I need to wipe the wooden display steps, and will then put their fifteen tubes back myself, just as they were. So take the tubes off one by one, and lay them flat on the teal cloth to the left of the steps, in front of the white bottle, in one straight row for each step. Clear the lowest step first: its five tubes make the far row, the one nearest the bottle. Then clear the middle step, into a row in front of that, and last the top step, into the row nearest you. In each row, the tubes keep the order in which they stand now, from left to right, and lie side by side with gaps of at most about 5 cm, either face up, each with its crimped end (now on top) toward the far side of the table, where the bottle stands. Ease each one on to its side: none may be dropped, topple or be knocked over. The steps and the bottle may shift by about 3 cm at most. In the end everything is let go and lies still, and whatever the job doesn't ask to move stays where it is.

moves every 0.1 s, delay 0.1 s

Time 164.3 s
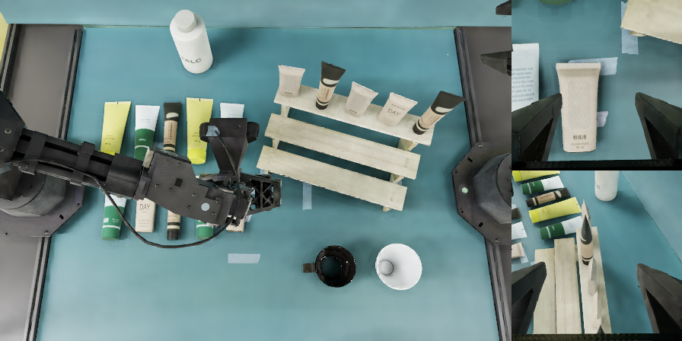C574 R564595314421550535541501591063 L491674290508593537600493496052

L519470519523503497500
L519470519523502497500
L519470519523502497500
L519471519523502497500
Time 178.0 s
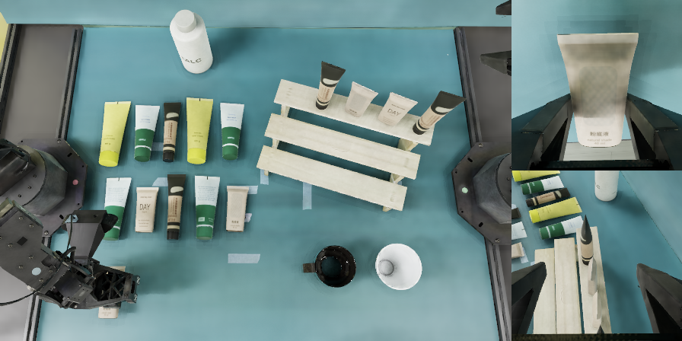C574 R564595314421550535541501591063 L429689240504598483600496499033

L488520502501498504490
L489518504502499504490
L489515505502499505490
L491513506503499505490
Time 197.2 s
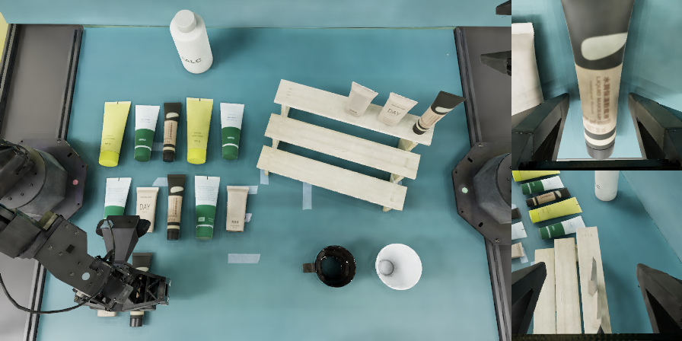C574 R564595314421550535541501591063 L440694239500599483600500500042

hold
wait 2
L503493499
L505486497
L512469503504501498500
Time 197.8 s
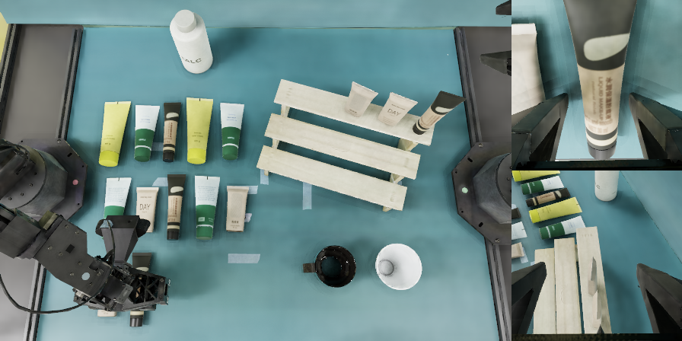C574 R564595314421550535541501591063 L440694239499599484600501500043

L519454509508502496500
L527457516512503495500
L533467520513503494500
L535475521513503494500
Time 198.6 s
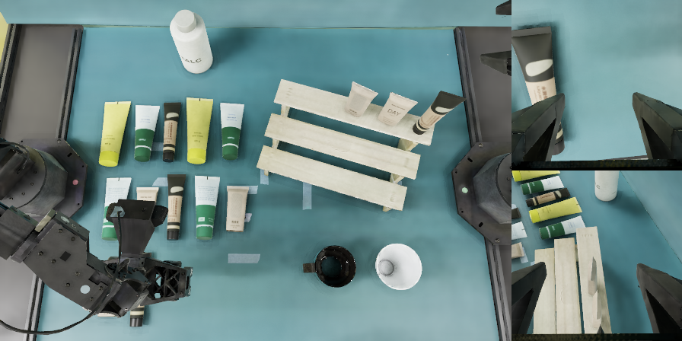C574 R564595314421550535541501591063 L456676251505599512600496492048

L539481524515504494500
L538482524515504495500
L538482524514504495507
L539481525514504494507
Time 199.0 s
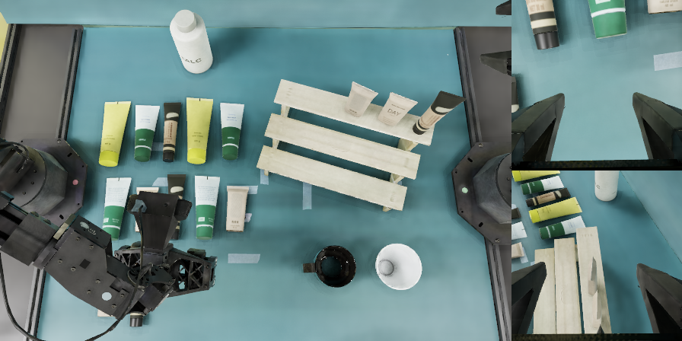C574 R564595314421550535541501591063 L468671260511594531599493486051

L538481525515504494500
L538481525515504494500
L539481525515504494500
L538481525515503494500
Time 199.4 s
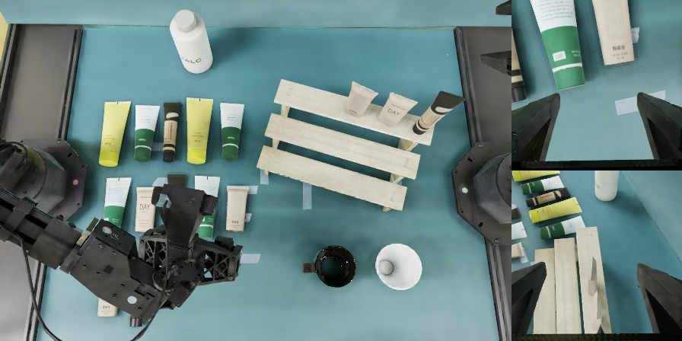C574 R564595314421550535541501591063 L478667267517588545598492480055

L538480526515504494500
L539480526515504494500
L538480526515504494500
L538480526515504494500
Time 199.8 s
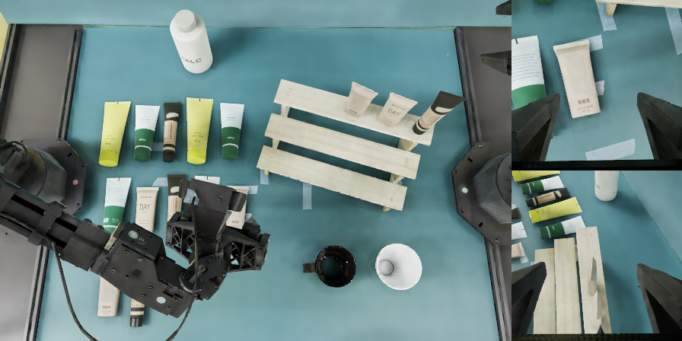C574 R564595314421550535541501591063 L490664275523578559596491474055

L539479526515504494500
L538478526515504494500
L538479527515504494500
L538478527516504493500
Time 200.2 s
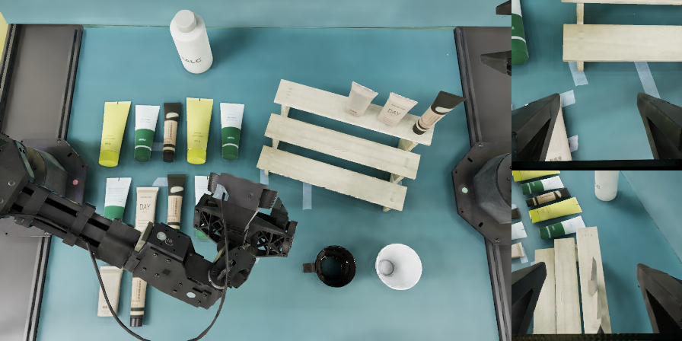C574 R564595314421550535541501591063 L501660284529565570594493468055

L537478527515503493500
L538477527515504493500
L538477527516504493500
L538477527516504493500
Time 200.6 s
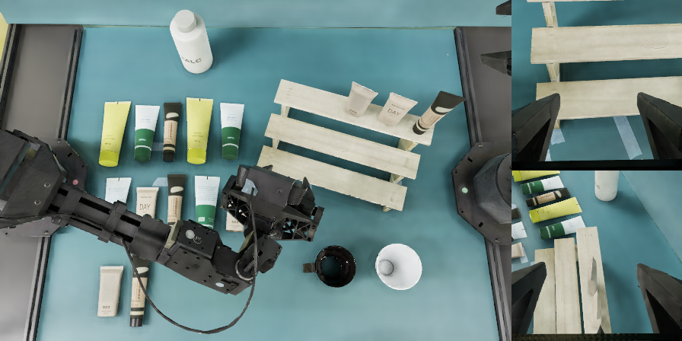C574 R564595314421550535541501591063 L514657293535549580592495462055

L538476527516504493500
L538476528515504493500
L536476527515504493500
L524479519510503495500
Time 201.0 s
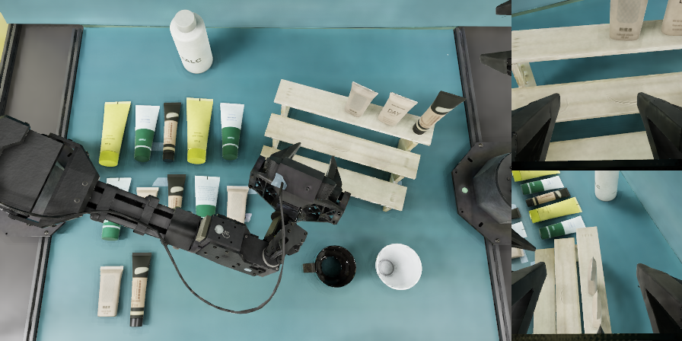C574 R564595314421550535541501591063 L526654302541532585590498457055

L521480517510503495500
L521481514510503494500
L521482516510503494500
L519481516509502494500
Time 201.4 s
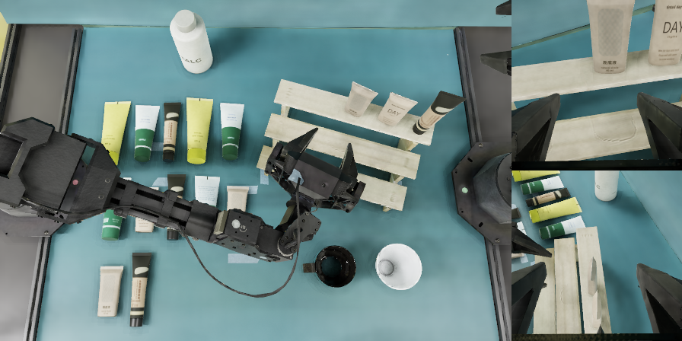C574 R564595314421550535541501591063 L531653306544523587589502454055

L516481514508502494500
L512482510506501495500
L509483508503501495500
L508484508502501495500
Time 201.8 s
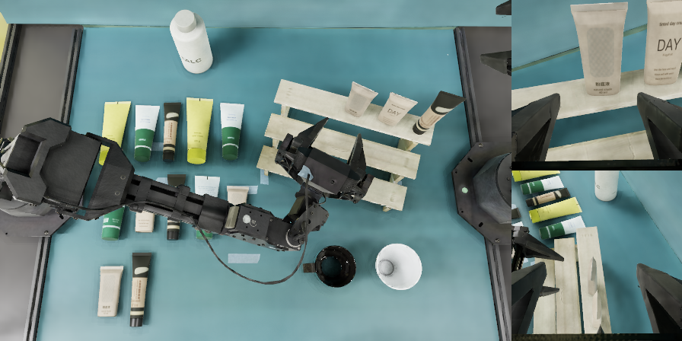C574 R564595314421550535541501591063 L535653310546516587588504453055

L507485509501500495500
L507485510501500496500
L507485510501500496500
L506485508501500496500
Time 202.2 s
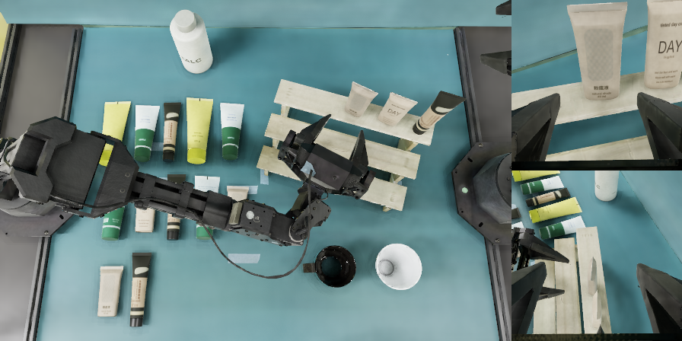C574 R564595314421550535541501591063 L536654312546516587588504452055

L505483505501500496500
L505482503501500496500
L504482502501500496500
L504482502501500496500
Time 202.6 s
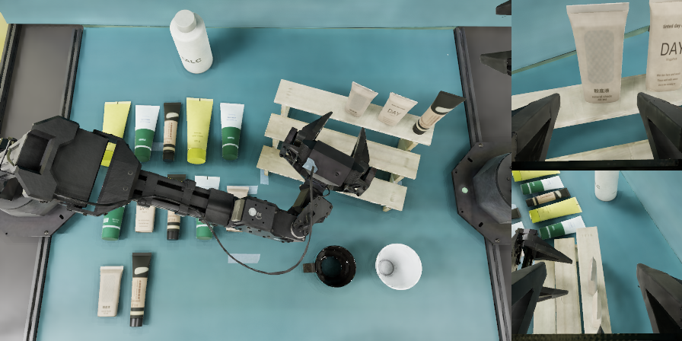C574 R564595314421550535541501591063 L537655313546516587588504453055

L503482502501500496500
L502485503500500497500
L501488502
L501489501
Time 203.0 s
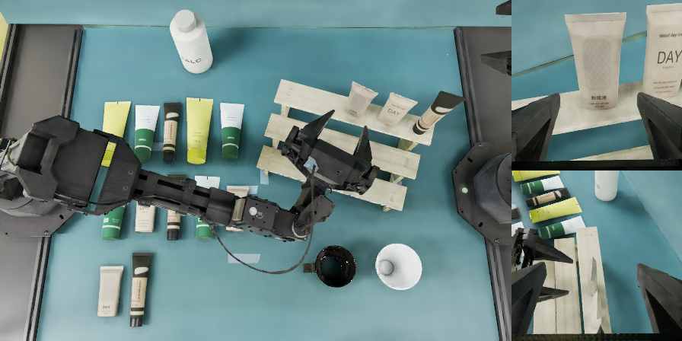C574 R564595314421550535541501591063 L538653313547514587588502453055

L500490500
L500493499
L500496499
hold
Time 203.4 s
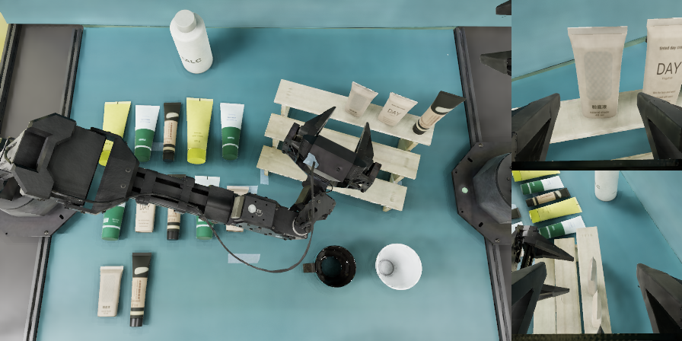C574 R564595314421550535541501591063 L538651314547514587588501453055

hold
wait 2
L504505507500500499500
L507508514
L507510517
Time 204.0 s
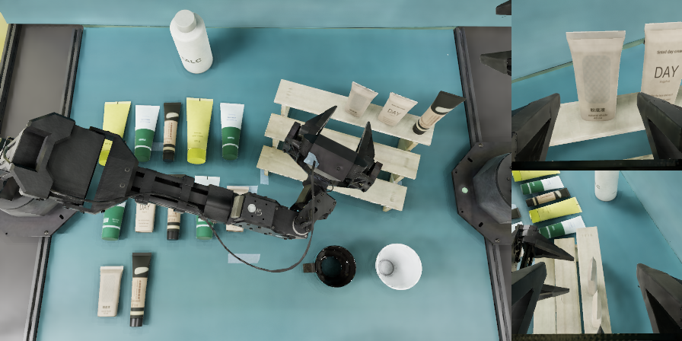C574 R564595314421550535541501591063 L539650314548513587588500452055

L506515518
L506517514
L506517511
L505516508
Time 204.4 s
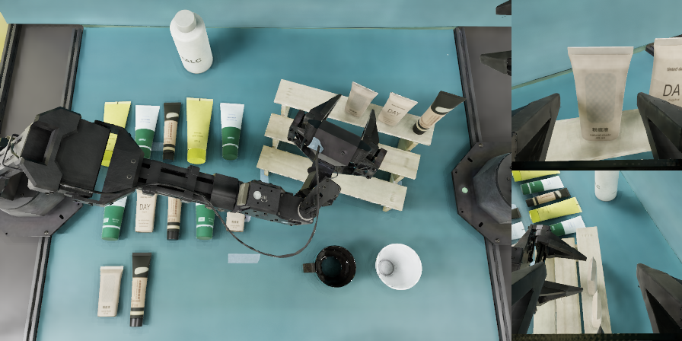C574 R564595314421550535541501591063 L541650319547513587588499452055

L505515508
L505514508
L505515509
L504515509
